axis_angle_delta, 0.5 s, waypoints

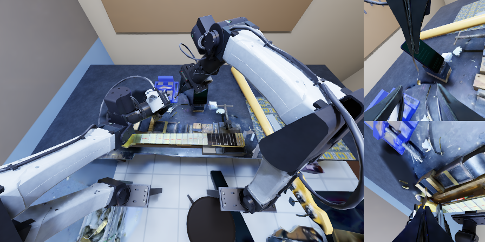R 370 14 230, 11 54 -83, -74 -52 -44, 3. L 343 68 200, 64 -73 -23, -74 -51 -44, 40. Camera 35 0 570, 49 3 -87, 3 -100 -2

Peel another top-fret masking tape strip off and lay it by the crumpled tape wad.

right position: 0.1 -0.1 0.0; rotation: 0.20 -0.95 -0.25 0.3; gripper: 0.0
left position: 1.7 -1.6 -0.4; rotation: -0.31 0.92 -0.25 0.4; gripper: 4.0
